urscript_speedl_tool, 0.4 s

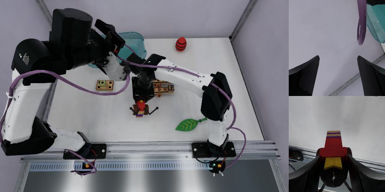R -25 739 377, -22 97 7, 97 21 11, 44. L -119 396 424, 46 52 72, -50 82 -28, 71. Camera 872, -1 88 48, 100 1 0

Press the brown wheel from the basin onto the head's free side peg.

speedl(in_tool([-0.038, -0.007, 0.022, -0.29, 0.26, 0.03]), a=5) # right
rq_move(167) # right
speedl(in_tool([-0.107, 0.001, -0.038, 0.10, -0.27, -0.32]), a=5) # left
rq_move(44) # left
